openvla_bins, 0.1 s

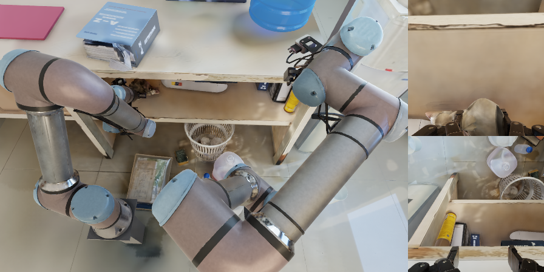R 318 -182 769, 0 6 100, -100 -3 0, 67. L -352 -217 1210, 2 -18 98, -100 -5 1, 51. Camera 1362, 2 -53 -85

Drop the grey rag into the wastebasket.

128 128 128 128 128 128 193 128 128 128 128 128 128 34
